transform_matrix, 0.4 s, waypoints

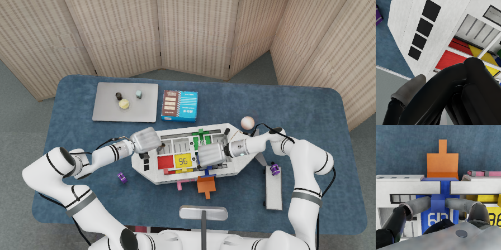R 319 -36 149, -17 -2 -98, -15 99 1, 17, tips 3 100 118, -8 118 144, -14 80 85, -30 80 74, -46 82 67. L 351 186 204, -25 -20 -95, 56 -83 2, 34, tips 8 94 125, 27 125 145, 22 86 74, 40 82 70, 57 84 61. Camera -16 50 1337, 40 0 -92, 3 -100 1
right matrix: -0.973 -0.154 -0.173 0.319 -0.153 0.988 -0.022 -0.036 0.175 0.005 -0.985 0.149; gripper: 0.017; thumb: 0.003 0.100 0.118; index: -0.008 0.118 0.144; middle: -0.014 0.080 0.085; ring: -0.030 0.080 0.074; little: -0.046 0.082 0.067
left matrix: 0.791 0.558 -0.251 0.351 0.523 -0.829 -0.197 0.186 -0.318 0.024 -0.948 0.204; gripper: 0.034; thumb: 0.008 0.094 0.125; index: 0.027 0.125 0.145; middle: 0.022 0.086 0.074; ring: 0.040 0.082 0.070; little: 0.057 0.084 0.061

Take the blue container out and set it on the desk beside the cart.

right matrix: -0.973 -0.156 -0.170 0.318 -0.155 0.988 -0.021 -0.026 0.172 0.006 -0.985 0.149; gripper: 0.000; index: -0.008 0.117 0.144
left matrix: 0.791 0.559 -0.251 0.351 0.524 -0.829 -0.196 0.186 -0.318 0.024 -0.948 0.204; gripper: 0.040; thumb: 0.008 0.095 0.124; index: 0.027 0.124 0.145
